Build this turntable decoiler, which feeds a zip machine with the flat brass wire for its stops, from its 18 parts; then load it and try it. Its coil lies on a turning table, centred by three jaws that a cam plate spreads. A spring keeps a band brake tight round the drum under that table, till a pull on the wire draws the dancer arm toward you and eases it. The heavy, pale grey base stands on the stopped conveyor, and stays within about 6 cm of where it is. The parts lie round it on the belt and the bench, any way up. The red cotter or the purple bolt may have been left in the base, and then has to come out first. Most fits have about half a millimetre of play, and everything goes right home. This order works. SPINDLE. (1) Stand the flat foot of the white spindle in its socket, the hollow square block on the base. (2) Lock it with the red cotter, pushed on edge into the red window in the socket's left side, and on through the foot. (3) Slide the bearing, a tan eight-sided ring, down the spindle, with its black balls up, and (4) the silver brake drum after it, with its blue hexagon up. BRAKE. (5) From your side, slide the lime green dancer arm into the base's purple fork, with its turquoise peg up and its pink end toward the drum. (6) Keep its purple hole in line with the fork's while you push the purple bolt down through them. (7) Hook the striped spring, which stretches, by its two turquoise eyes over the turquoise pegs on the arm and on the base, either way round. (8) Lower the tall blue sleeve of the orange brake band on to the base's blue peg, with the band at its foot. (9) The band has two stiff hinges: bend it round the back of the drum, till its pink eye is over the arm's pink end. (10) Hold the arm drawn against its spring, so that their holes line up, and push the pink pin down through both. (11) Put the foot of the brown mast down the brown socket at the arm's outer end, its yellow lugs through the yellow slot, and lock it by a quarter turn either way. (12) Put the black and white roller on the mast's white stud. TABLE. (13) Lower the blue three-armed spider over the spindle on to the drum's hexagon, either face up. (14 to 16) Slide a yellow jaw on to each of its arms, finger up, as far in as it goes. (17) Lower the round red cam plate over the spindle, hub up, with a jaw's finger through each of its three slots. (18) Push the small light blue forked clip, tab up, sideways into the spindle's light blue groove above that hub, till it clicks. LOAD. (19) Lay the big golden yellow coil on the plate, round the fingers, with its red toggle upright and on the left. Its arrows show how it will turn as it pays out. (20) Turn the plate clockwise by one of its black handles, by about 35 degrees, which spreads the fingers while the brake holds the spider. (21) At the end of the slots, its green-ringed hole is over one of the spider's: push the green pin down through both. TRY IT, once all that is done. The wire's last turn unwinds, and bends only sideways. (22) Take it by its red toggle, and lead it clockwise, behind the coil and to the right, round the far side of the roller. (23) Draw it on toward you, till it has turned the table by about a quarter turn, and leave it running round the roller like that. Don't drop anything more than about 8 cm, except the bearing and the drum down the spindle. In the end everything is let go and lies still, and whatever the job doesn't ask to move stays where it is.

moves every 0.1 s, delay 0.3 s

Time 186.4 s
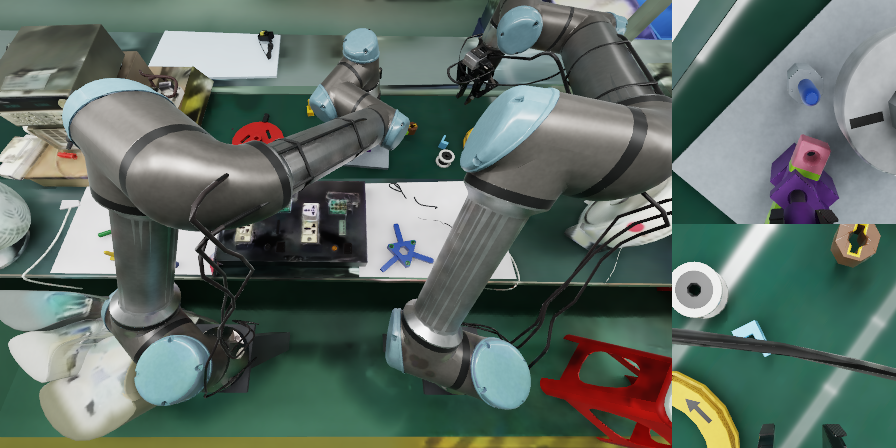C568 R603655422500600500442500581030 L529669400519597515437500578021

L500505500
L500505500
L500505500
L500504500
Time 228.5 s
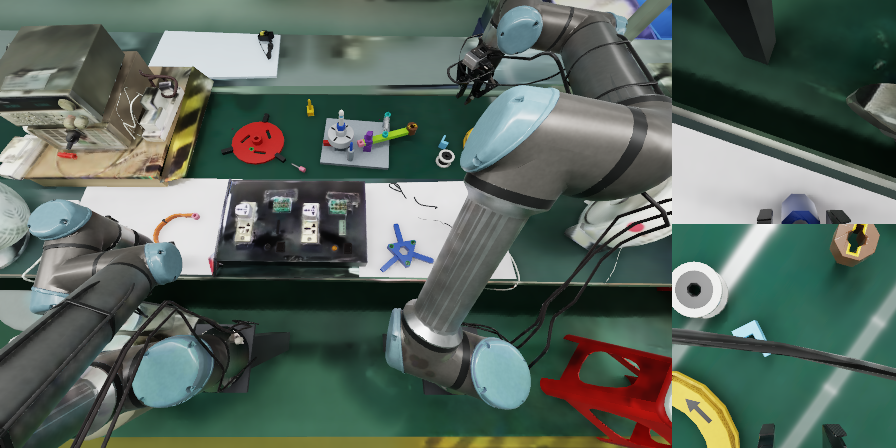C568 R603655422500600500442500581030 L379684293501600500405500469033

L500505500
L500505500
L500504500
L500503500
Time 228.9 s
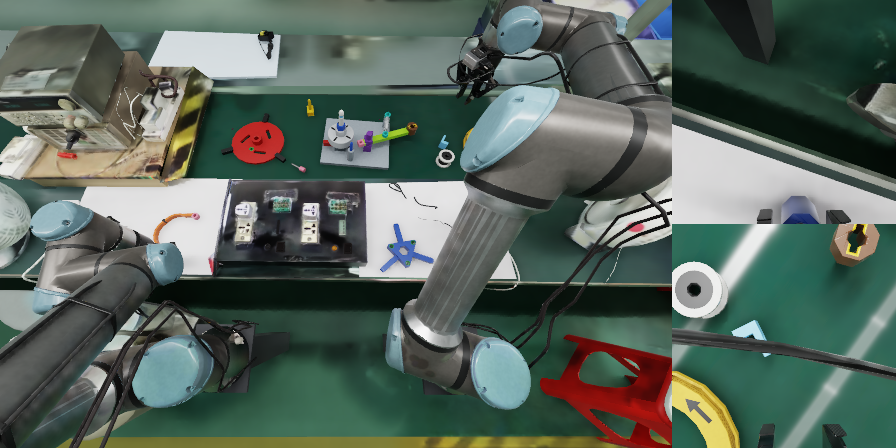C568 R603655422500600500442500581030 L379685293501600500405500469033

L500502500500500500466
L500501500500500500466
L500501500500500500466
hold
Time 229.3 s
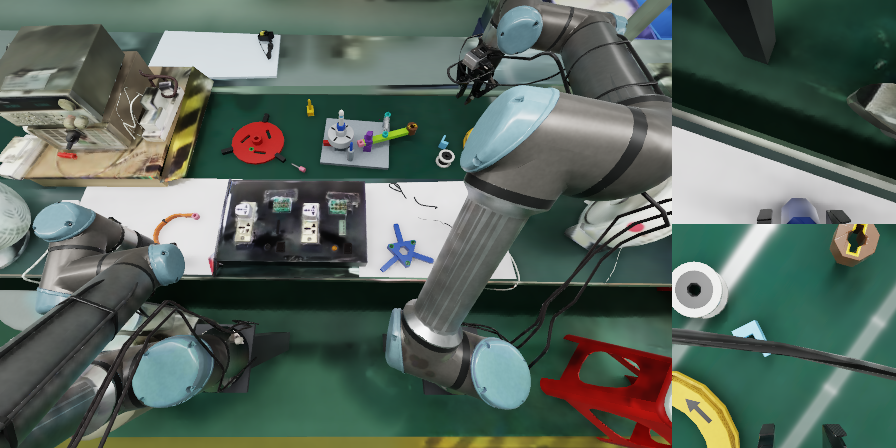C568 R603655422500600500442500581030 L379686293501600500405500469033

L500500500500500500474
L500500500500500500477
L500500500500500500477
L500500500500500500477
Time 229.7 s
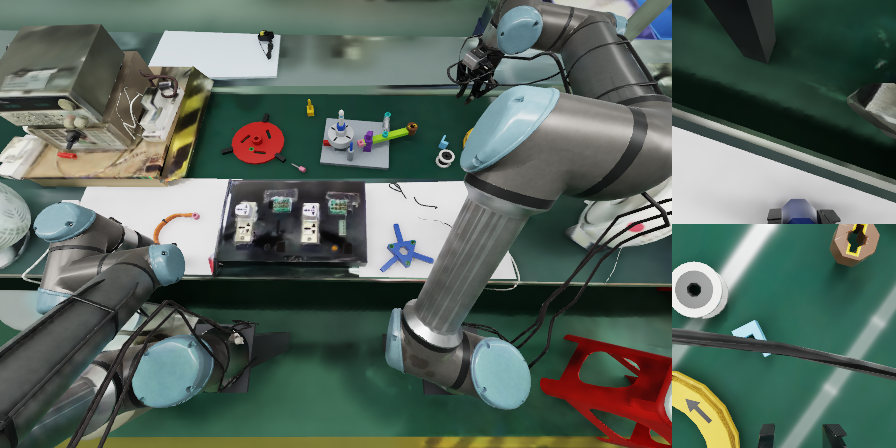C568 R603655422500600500442500581030 L379686293501600500405500469023

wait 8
L500494500
L500488500
L500483500
L500478501
L500476501
L500480501
L500479501
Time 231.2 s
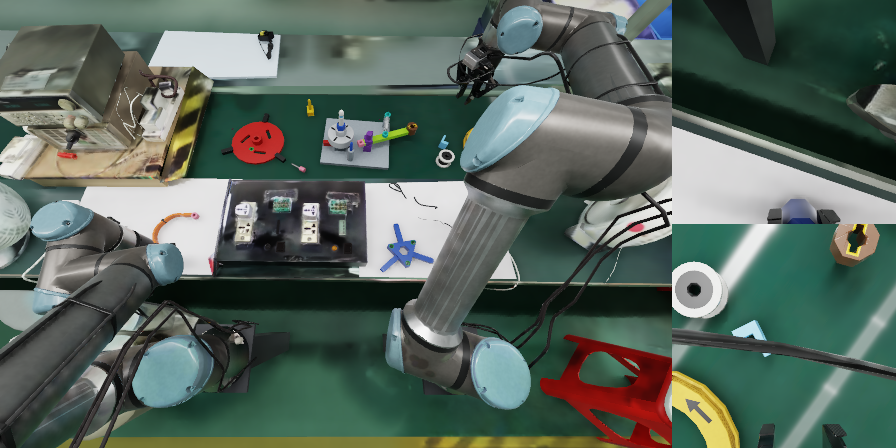C568 R603655422500600500442500581030 L379684293501600499405500469023

L500478501
L500477501
L500479501
L500484501
